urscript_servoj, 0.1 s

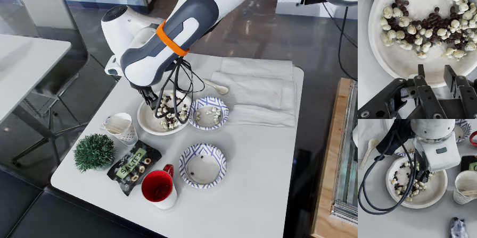R joints 15 43 -3 -87 3 131 -51, 693 156 91, 1 1 -100, -89 46 0, 33. Camera 288 506 686, 38 -45 -81, -87 -46 -16
servoj([0.2586, 0.7515, -0.0452, -1.5264, 0.0461, 2.2872, -0.8823])
rq_move(158)

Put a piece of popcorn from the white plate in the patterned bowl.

servoj([0.2645, 0.8073, -0.0479, -1.4395, 0.0390, 2.2462, -0.8757])
